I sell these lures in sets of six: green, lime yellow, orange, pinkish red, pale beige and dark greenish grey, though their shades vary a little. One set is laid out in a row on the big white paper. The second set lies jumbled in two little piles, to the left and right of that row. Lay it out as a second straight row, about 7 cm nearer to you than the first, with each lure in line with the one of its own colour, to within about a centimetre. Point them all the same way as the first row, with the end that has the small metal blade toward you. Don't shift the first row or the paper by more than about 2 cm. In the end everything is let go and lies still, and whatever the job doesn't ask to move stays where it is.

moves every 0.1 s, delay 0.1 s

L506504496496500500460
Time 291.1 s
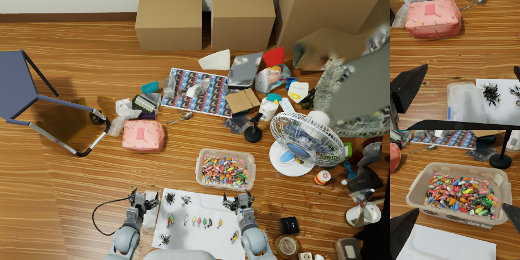C562 R539833343484556581598503517102e578779196 L435832343510556582599503486102e407780194

L513507492492499500460
L529512486484498499460
L541517480477497498460e433495563
L549516479474498498461e408486599
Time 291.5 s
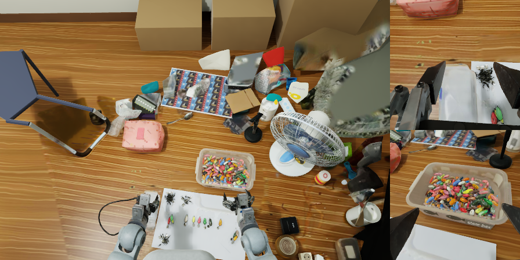C562 R539833343484556581598503517102e578779196 L442838338508570571599500489054e406782200

L549527468467499502474e423486620
L554536456460499504489e461496624
L553541450456498506500e497506617
L552539450455498507500e526513604
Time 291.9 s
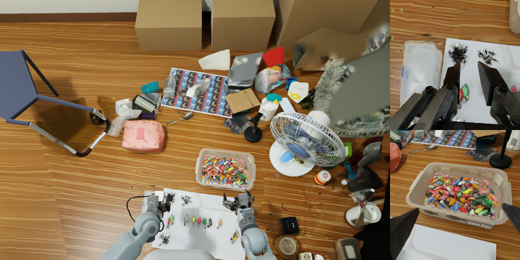C562 R539833343484556581598503517102e578779196 L458844331509587548600493495022e391781229

L553534455457499507500e517489627
L542523469469500506500e509477612
L519515484480500508500e505473585
L502506502494501505500
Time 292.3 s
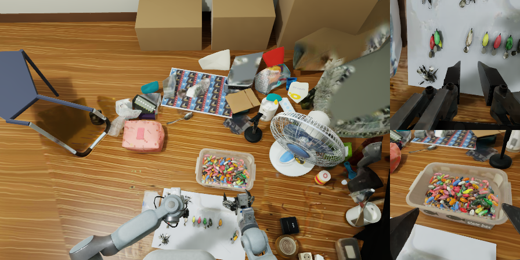C562 R539833343484556581598503517102e578779196 L476855314503600503600497501022e396780263

L498502503
hold
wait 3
L491513500500498500500
L483525501500496500500
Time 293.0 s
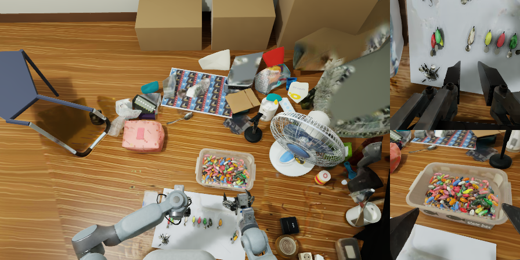C562 R539833343484556581598503517102e578779196 L476857315500600501600500501022e396776271

L470539498499493501500e484491497
L466546499499492501500e483489498
L465542501499493503500
L473534500499494502500
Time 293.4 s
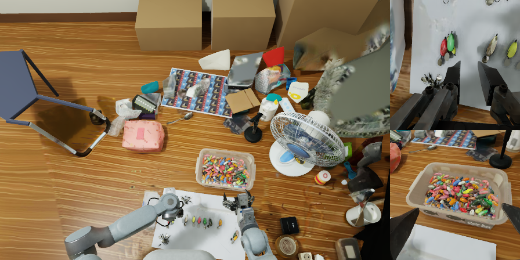C562 R539833343484556581598503517102e578779196 L466871316500600500600500510022e391774269

L487519498500497500500
L493507498e497497501
Le499497504
hold
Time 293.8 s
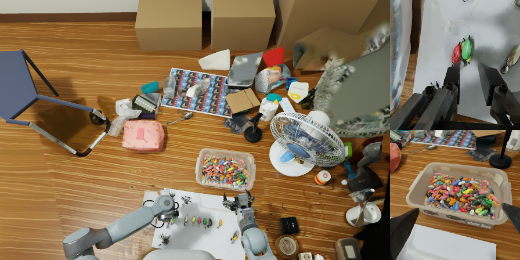C562 R539833343484556581598503517102e578779196 L461878316500600500599500513022e390773268

hold
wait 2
L500505499500505500500
L500509498500509500500
L498513498500509501500
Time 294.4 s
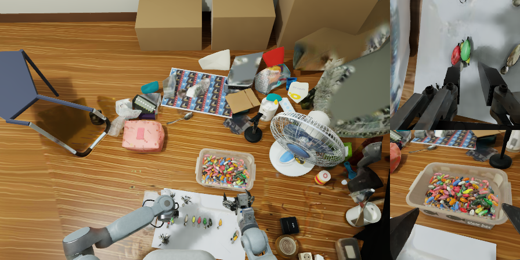C562 R539833343484556581598503517102e578779196 L461879316500600500600500509022e389773269

L499514499500508501500e502494513
L500511499499505500500e501493514
L499508501
L500504501
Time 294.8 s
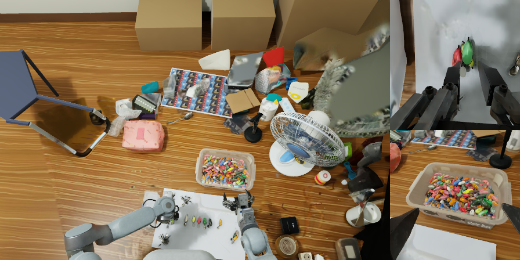C562 R539833343484556581598503517102e578779196 L460884316500600500600500500022e390771272

hold
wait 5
L500501500
L500503500
L500504499
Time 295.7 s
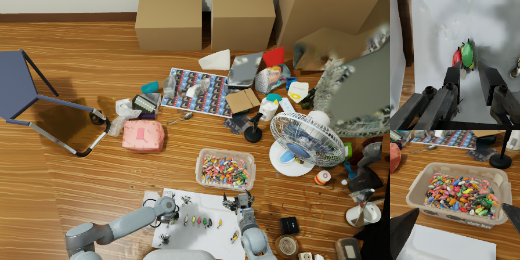C562 R539833343484556581598503517102e578779196 L460885316500600500600500500022e390771273

L500506499e500495508
L500506499e500494510
L498504501
L499502500
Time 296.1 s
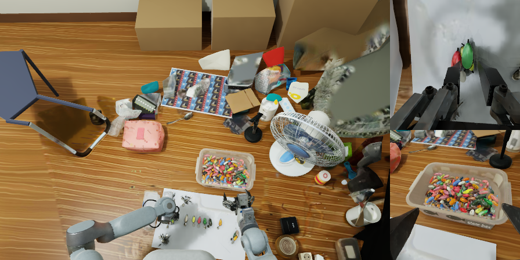C562 R539833343484556581598503517102e578779196 L460887316500600500600500499022e391770275

hold
hold
hold
L500500500500500500486
L500500500500500500486
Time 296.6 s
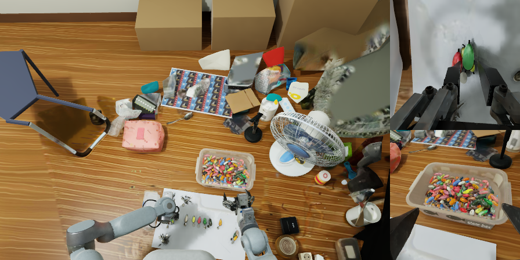C562 R539833343484556581598503517102e578779196 L460887316500600500600500500020e391770275

L500500500500500500491
hold
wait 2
L500496500e497492508
L500492500e496490509
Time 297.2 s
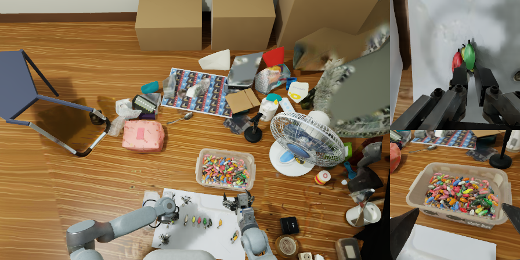C562 R539833343484556581598503517102e578779196 L460887315500600499600500500010e391769275

L499485502
L499481501
L500482501
L501485502
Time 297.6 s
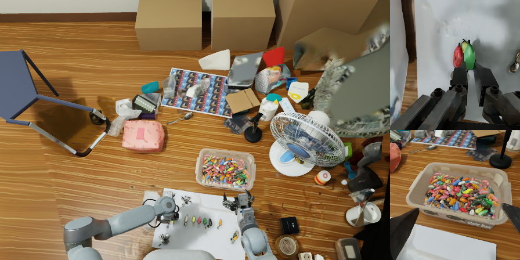C562 R539833343484556581598503517102e578779196 L460882315499600499600501499010e389766278

L500491502
L500496502e498495504
L499498502e499496504
L499499501
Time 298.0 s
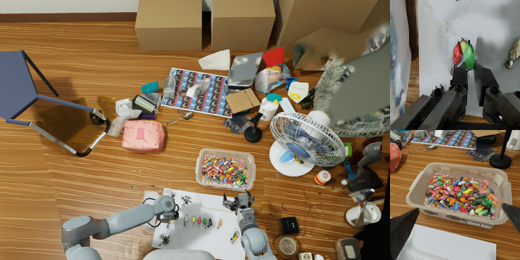C562 R539833343484556581598503517102e578779196 L461879315500600500600500500010e388765278

hold
hold
L508500496
L518500492
L539500482500502500500
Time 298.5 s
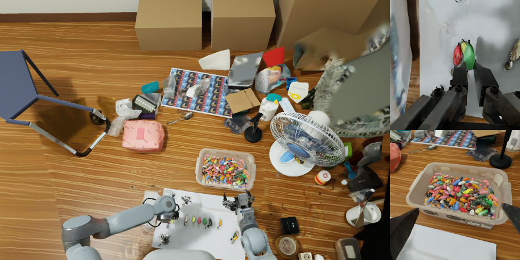C562 R539833343484556581598503517102e578779196 L462879315499600500600501500010e389766279

L552501475500503500500
L560501471500504499500
L558502472499503499500
L557502472499503500500
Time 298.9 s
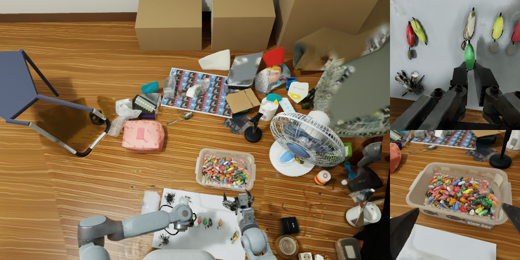C562 R539833343484556581598503517102e578779196 L482879306499600501600501497010e401773280

L555503474500503500500
L541507479
L526512485
L509517494
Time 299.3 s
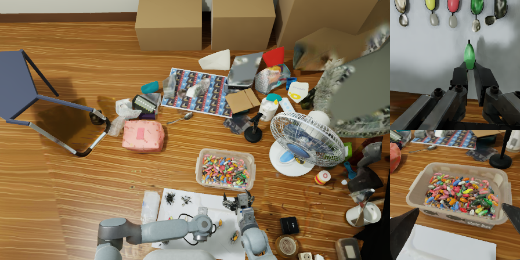C562 R539833343484556581598503517102e578779196 L501880296500600500600500494010e415779280

L503519497
L498518499
L499514498
L500509499
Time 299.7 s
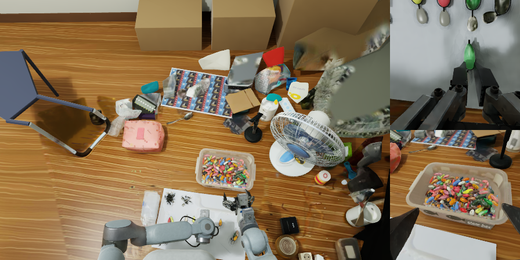C562 R539833343484556581598503517102e578779196 L503886295500600500600500494010e419781279

L500506499
L501503499
L501502498
hold
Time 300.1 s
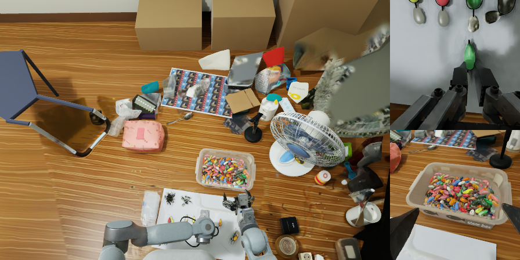C562 R539833343484556581598503517102e578779196 L503888295500600500600500494010e419781279

hold
L501501499500501500511
L501501499500501500511
L500496499500501500509
L500490500
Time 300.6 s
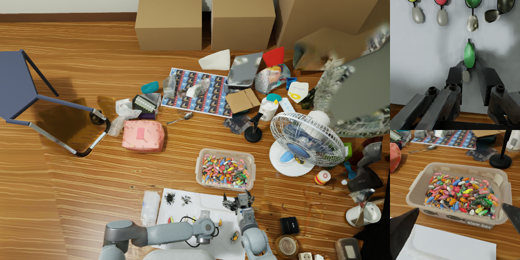C562 R539833343484556581598503517102e578779196 L503888295500600500600500493019e419781279

L500483501
L499478503
L486480508
L473485512
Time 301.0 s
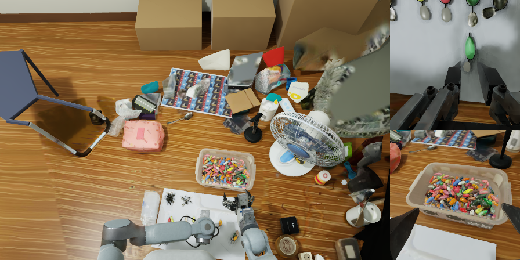C562 R539833343484556581598503517102e578779196 L502882294499600500600501492021e416780280

L454492519e462481505
L447495522e457478502
L440497524
L441497521500501500500
